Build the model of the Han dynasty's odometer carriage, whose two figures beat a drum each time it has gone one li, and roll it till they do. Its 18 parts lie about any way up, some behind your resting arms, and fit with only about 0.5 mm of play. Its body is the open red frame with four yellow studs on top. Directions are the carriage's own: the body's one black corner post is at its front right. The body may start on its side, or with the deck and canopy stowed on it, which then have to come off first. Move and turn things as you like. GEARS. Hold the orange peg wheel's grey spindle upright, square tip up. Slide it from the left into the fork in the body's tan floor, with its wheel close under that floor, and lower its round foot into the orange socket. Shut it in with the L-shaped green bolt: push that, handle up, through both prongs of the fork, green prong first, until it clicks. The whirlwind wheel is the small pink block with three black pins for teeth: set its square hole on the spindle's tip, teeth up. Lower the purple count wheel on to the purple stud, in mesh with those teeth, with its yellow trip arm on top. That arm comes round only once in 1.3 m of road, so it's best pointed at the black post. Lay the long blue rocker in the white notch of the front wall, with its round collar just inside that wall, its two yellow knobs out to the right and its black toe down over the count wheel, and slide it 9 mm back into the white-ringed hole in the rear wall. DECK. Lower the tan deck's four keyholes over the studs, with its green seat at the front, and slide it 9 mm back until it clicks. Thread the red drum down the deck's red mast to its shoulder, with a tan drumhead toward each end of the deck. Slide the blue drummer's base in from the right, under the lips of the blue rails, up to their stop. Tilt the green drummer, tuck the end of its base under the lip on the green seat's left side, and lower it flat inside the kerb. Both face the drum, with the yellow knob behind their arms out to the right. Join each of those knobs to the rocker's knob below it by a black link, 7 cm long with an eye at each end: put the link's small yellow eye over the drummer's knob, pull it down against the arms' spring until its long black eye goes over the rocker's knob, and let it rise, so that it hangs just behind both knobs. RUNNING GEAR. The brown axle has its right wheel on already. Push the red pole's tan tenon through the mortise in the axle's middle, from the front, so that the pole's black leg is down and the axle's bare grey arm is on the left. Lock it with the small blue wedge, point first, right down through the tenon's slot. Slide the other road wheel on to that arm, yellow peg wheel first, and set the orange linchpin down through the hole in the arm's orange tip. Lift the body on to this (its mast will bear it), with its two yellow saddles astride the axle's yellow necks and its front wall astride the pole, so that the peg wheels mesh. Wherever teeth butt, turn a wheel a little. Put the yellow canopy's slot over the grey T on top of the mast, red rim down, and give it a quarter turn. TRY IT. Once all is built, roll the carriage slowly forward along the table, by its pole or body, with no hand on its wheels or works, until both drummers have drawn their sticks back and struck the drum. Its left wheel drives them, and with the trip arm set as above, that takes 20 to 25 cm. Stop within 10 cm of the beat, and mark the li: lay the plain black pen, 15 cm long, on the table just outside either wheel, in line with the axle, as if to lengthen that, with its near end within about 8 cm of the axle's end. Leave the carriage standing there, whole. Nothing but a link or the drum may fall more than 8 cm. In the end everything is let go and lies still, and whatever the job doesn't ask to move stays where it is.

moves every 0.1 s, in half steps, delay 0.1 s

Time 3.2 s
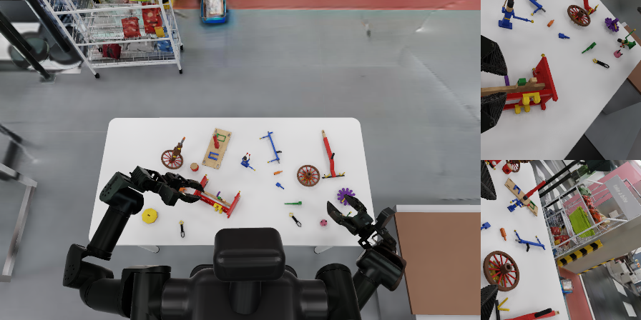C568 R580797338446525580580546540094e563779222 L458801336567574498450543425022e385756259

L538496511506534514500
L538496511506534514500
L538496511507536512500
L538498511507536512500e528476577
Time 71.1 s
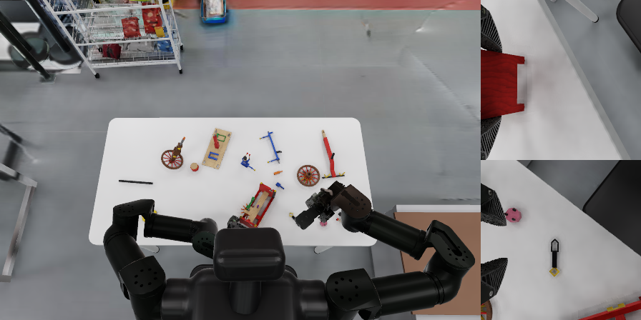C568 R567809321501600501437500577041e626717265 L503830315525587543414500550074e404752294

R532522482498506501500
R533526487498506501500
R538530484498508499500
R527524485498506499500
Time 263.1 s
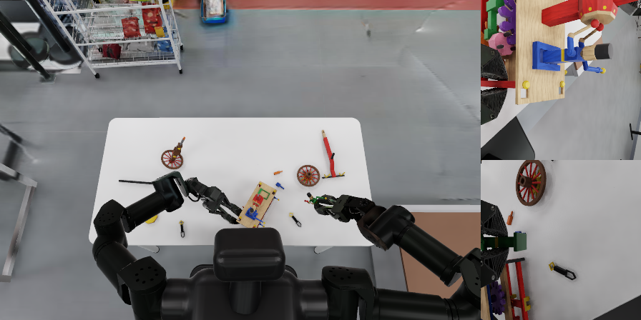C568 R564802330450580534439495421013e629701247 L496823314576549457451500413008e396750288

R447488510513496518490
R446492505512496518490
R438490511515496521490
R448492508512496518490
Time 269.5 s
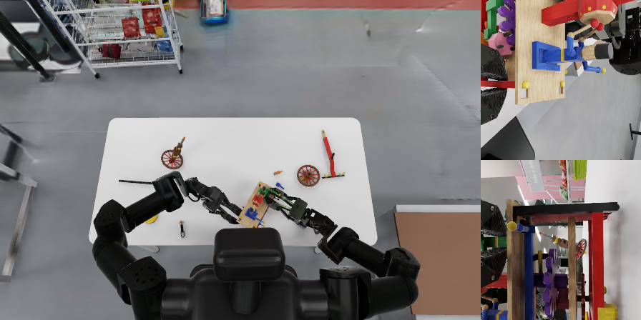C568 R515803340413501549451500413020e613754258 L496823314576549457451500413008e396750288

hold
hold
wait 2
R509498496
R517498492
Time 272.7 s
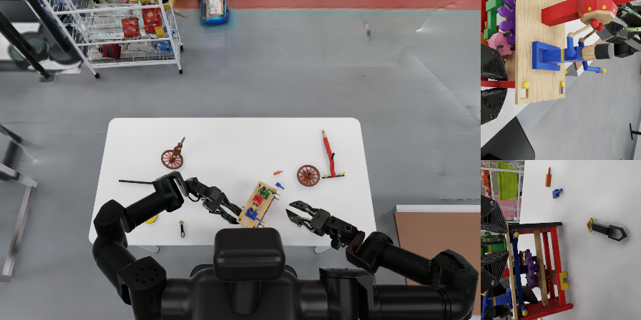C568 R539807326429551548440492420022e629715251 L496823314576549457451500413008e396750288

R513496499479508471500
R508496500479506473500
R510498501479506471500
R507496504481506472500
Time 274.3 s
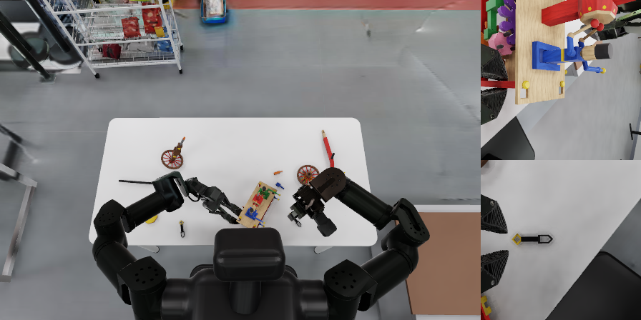C568 R548818321497600503422500438022e610737286 L496823314576549457451500413008e396750288

R501512504
R499512502497500495500e494492515
R501514502e494488515
R499508504
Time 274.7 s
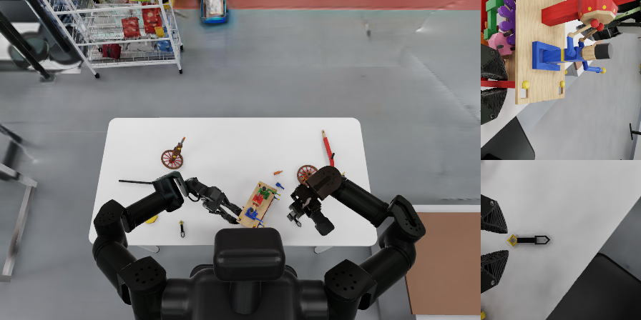C568 R548821321500600501422500438022e609737288 L496823314576549457451500413008e396750288

R503502505
R501498504
R501498504
hold
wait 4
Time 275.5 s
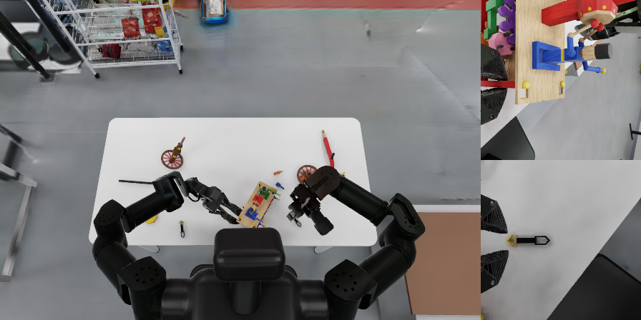C568 R549821322501600501422501438022e609737289 L496823314576549457451500413008e396750288

hold
R500512500
R500526500
R501538498
R500540500
R499526498
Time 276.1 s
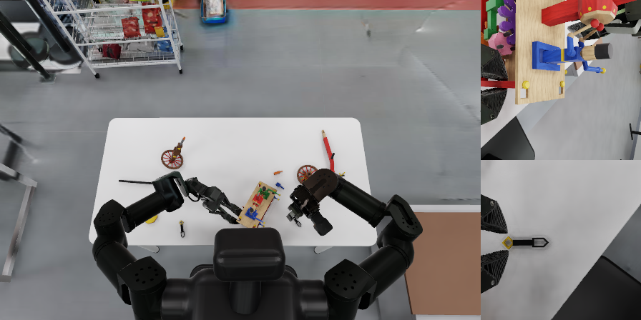C568 R549826322501600501422502438022e608738288 L496823314576549457451500413008e396750288

R499522498
R498524499e499496504
R499524498e498494506
R502512499
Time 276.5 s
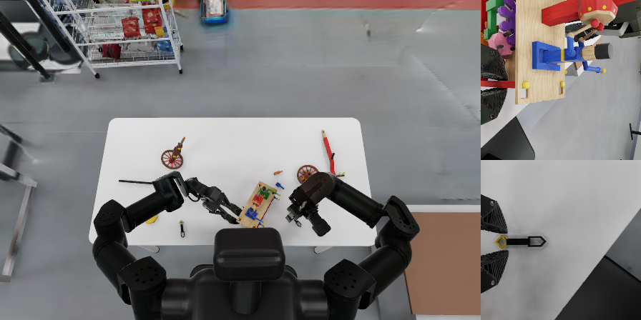C568 R549831322500600501422501438022e607740288 L496823314576549457451500413008e396750288

R502510499
R500512500
R501516498
R497514497
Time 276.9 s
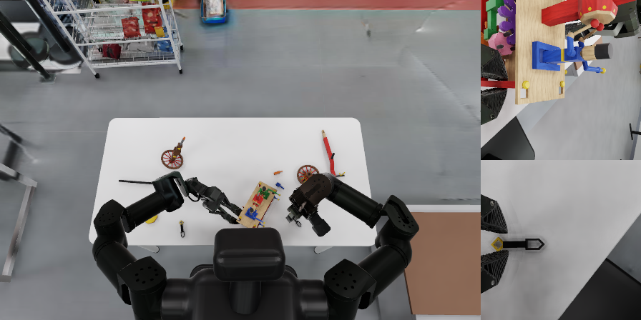C568 R550833322501600501422501438022e607740289 L496823314576549457451500413008e396750288

R499512498
R497512497e498494506
R499508498500502500478e500492506
R502502499501500498478
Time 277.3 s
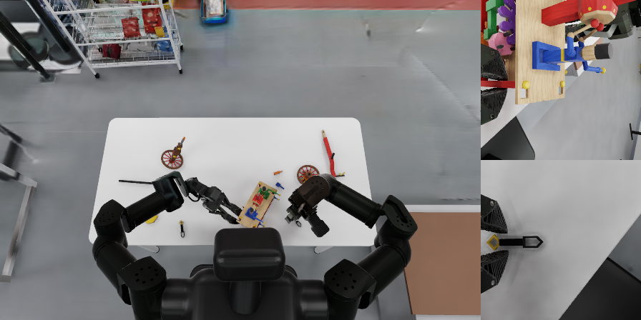C568 R549836322500600501421501438019e606740289 L496823314576549457451500413008e396750288

R502500499500500500485
R499500498500500500493
R501500498500500500493
R499500498500500500493
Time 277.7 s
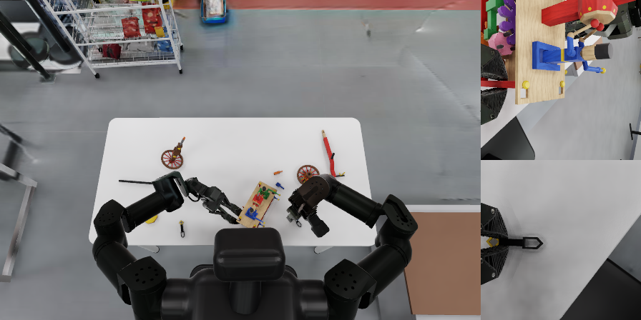C568 R549836322501600502421502438008e607739289 L496823314576549457451500413008e396750288

hold
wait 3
R500496500
R500490500
R502482501
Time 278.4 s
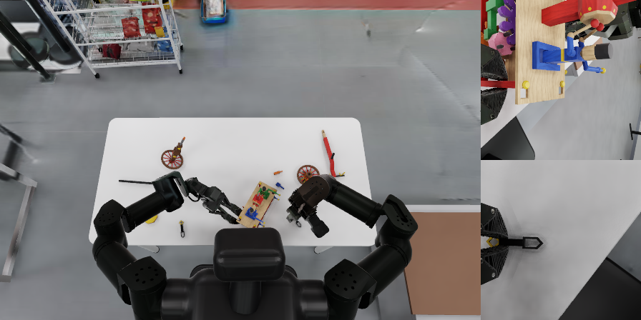C568 R549836322501600501421501438008e607739289 L496823314576549457451500413008e396750288

R501474502
R501460504503498503493
R498450506508496509493
R497444512518494518493
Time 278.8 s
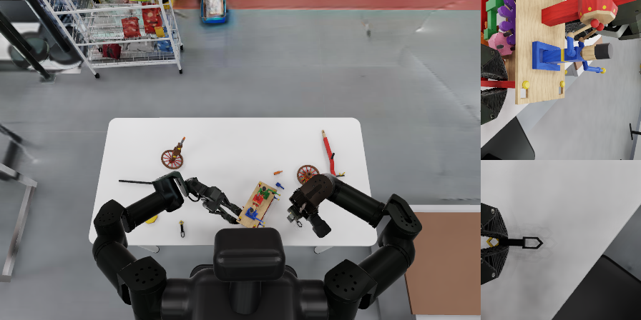C568 R549830321499600502422500438008e610736287 L496823314576549457451500413008e396750288

R494444513524492526493
R497450510526490526493
R495456509526490526493
R496462507525490528493
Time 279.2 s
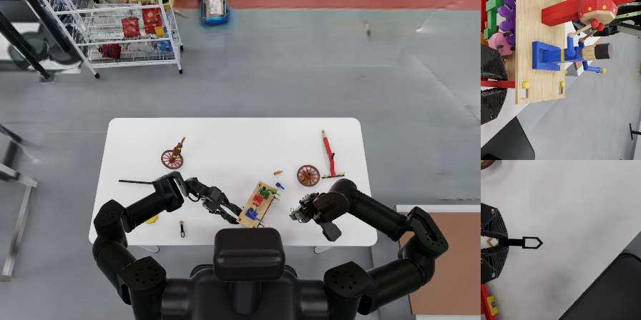C568 R547820324481597517426497433008e620729275 L496823314576549457451500413008e396750288

R496466505525490528493
R499470504524490526493
R498472501524490526493
R498478499522492525493
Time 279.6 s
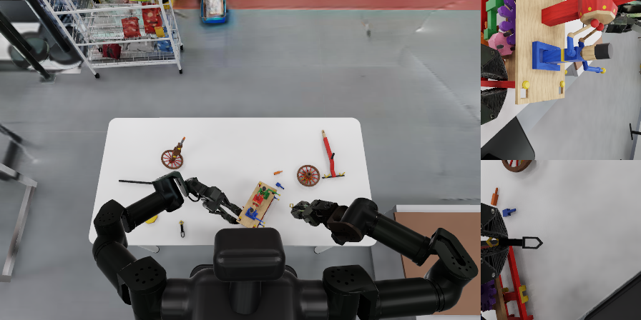C568 R545812327459585533432496427008e627718259 L496823314576549457451500413008e396750288

R497482497522492525493
R496484501522490525493
R498488499522490525493
R497488503523492528493
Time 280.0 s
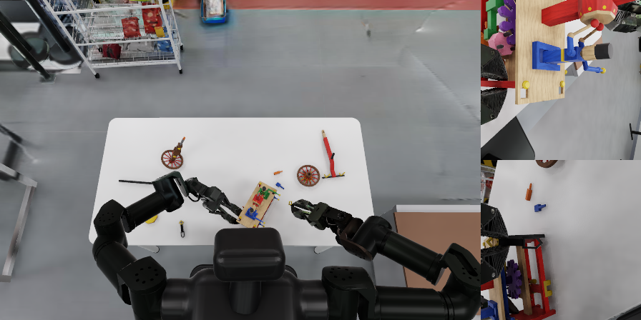C568 R543806328441568543438496422008e629710250 L496823314576549457451500413008e396750288

R498492501521492527493
R495494503522492525493
R488492505522490525493
R485494508521490527493
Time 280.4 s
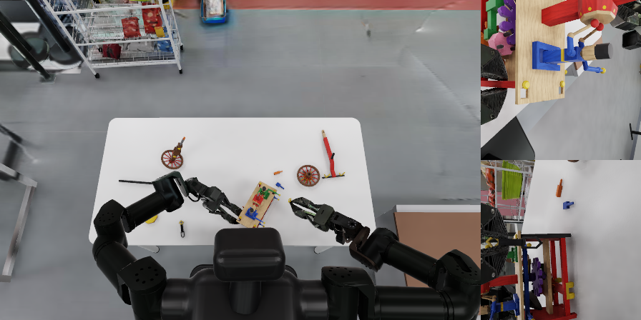C568 R541802330426546550444499417008e629714250 L496823314576549457451500413008e396750288

R484496512523490528493
R483502510519492522493
R483506508515494515493
R486504506511494512493
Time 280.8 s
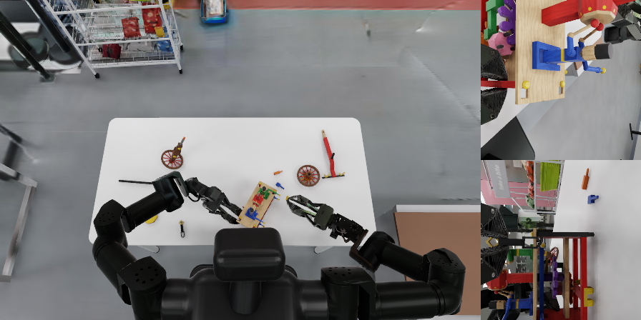C568 R538800332417525550448502414008e627725254 L496823314576549457451500413008e396750288

R486506504507496506493
R488506505
R486504504501500502493
R488504507503498503493
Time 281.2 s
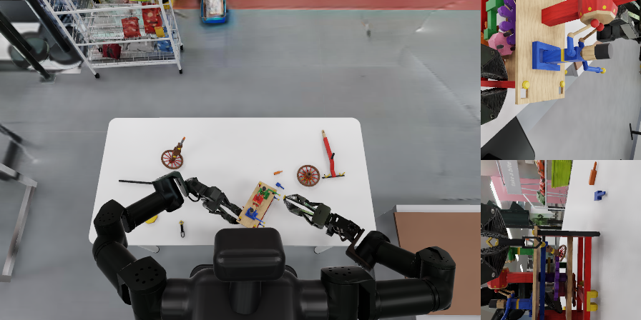C568 R535800333415519550450503413008e625730256 L496823314576549457451500413008e396750288

R490502505
R495502503
hold
hold
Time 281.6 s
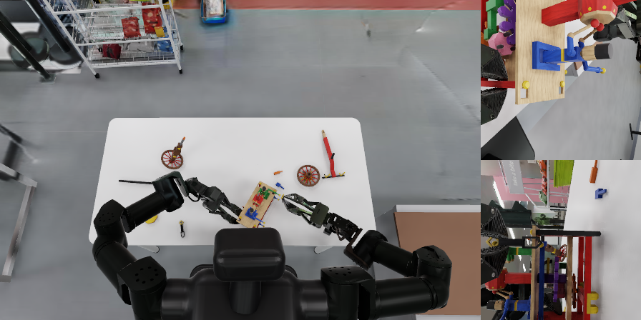C568 R534801334415517549450504413008e625732257 L496823314576549457451500413008e396750288

hold
R498498499
R499496498
R499496498
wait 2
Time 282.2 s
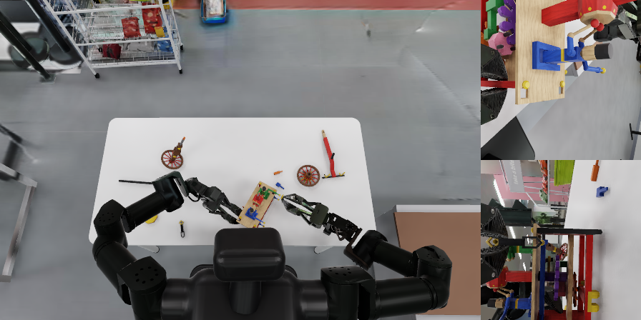C568 R533801333414517549451504413008e625732257 L496823314576549457451500413008e396750288

hold
R502500501499502502493
hold
R499500502
R495500503
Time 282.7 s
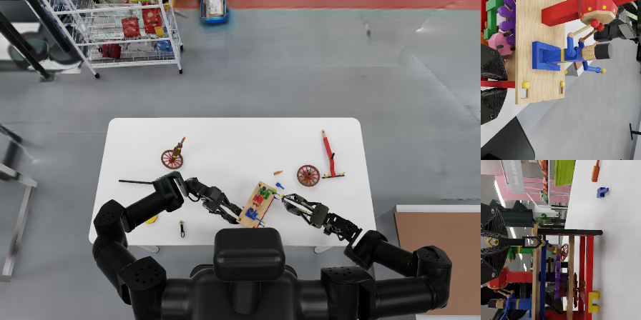C568 R534800334415517549451504413008e625732257 L496823314576549457451500413008e396750288

R493500504
R493500504
R493498504
R494498507
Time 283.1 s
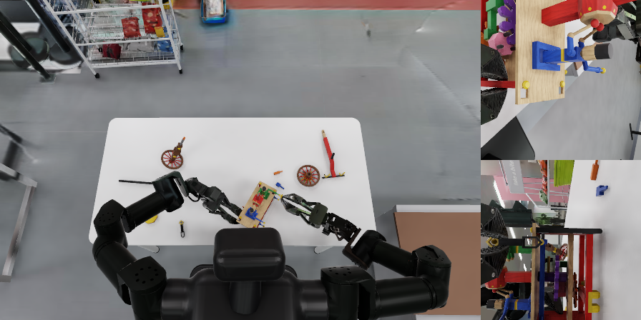C568 R533801334415517549450503413008e624732257 L496823314576549457451500413008e396750288

R492496506
R492496506
R492498506
R492498506
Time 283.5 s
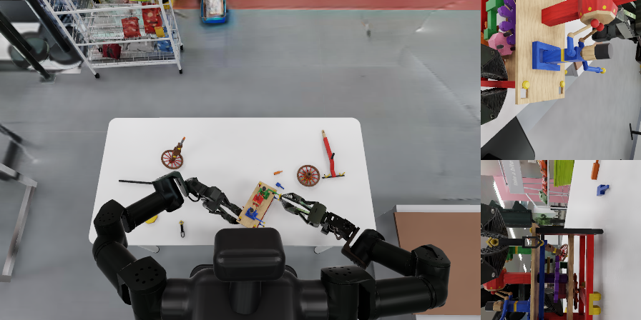C568 R531801335415517549450503413008e624733258 L496823314576549457451500413008e396750288

R495498503
hold
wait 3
R498498501498502493493
R497500503493502488493
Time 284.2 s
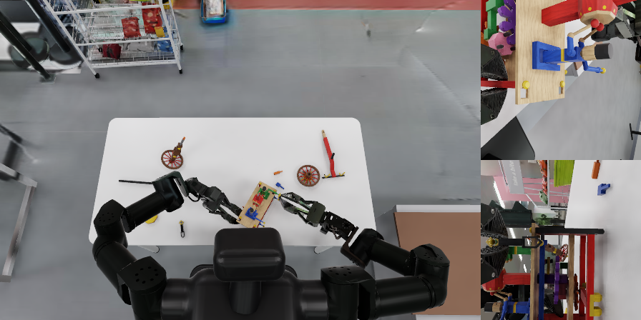C568 R531801335415518550450503413008e624733258 L496823314576549457451500413008e396750288

R497496503492500485493
R497496503493500488493
R499496502496500493493
R501502502
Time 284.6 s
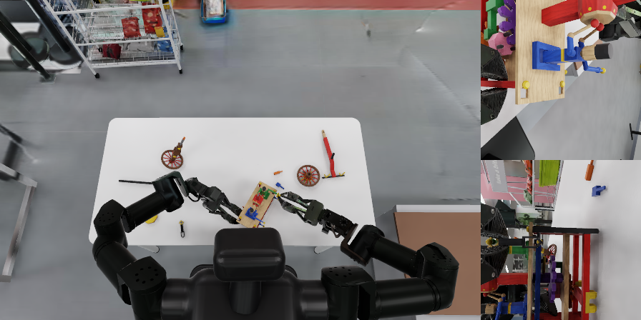C568 R530801335417528549450504413008e626728257 L496823314576549457451500413008e396750288

R503506503
R502508501
R502510501
R501510498
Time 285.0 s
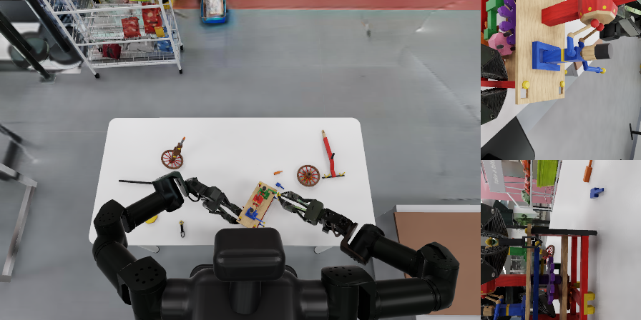C568 R530802336418529549450504414008e626728257 L496823314576549457451500413008e396750288

R501508498502500507493
R499506498507500512493
R499510496506500514493
R497506495506500514493
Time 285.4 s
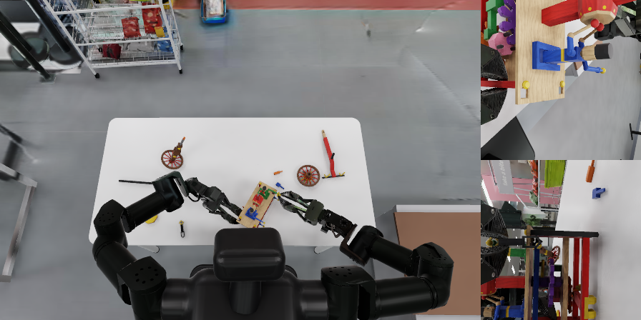C568 R530803336416522550450504414008e624732258 L496823314576549457451500413008e396750288

R497504497506498514493
R494502498508498515493
R498506499506500514493
R501510498506500514493
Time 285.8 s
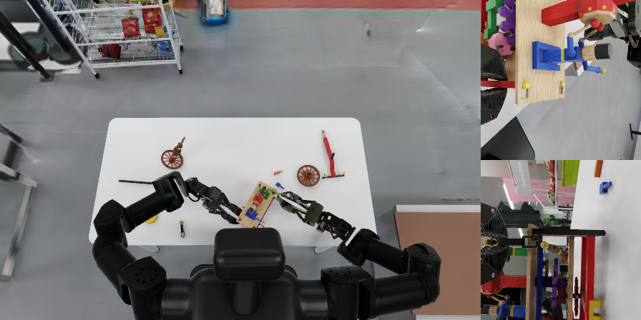C568 R529802336414510550450504414008e621739260 L496823314576549457451500413008e396750288

R501508498506500514493
R501508498507500512493
R502504501502502507493
R502502501
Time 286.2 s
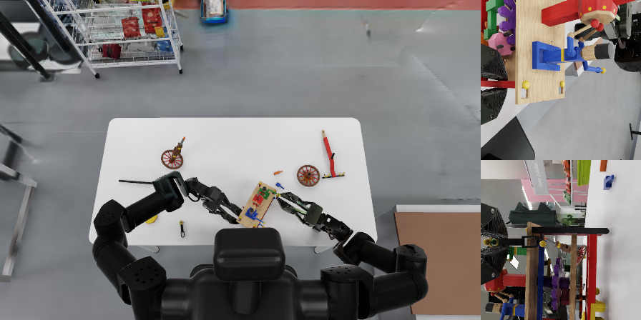C568 R529803336414500550450504414008e617746261 L496823314576549457451500413008e396750288

R502496499
R502496499
hold
hold
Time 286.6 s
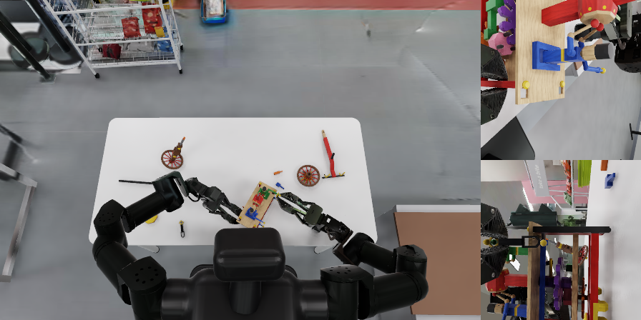C568 R529802336414499551449503414008e617746260 L496823314576549457451500413008e396750288

hold
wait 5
R500500500500500500514
R500500500500500500511
R500500500500500500509
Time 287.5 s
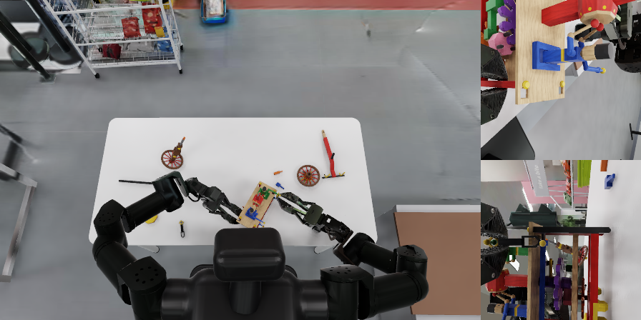C568 R529802336414499551449503414015e617746260 L496823314576549457451500413008e396750288

hold
hold
hold
hold
R507500496 L500500500500500500514
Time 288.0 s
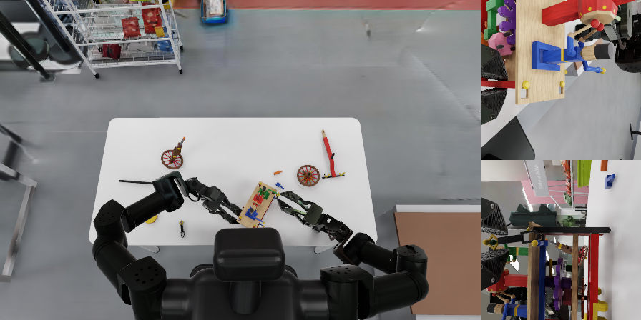C568 R529802336414499551449503414018e617746260 L496823314576549457451500413008e396750288

R515500492 L500500500500500500514
R525500484 L494496505500500500512
R532502482 L487490511502500501505
R535504479 L480484517
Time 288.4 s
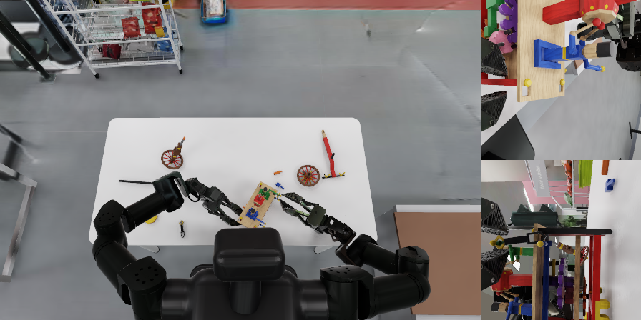C568 R533801334414499551449503414018e619745259 L495822314575549456450499413020e395750288

R533504478 L478482519
R528504481 L482484518
R516504488 L490490512
R506504493 L490490514
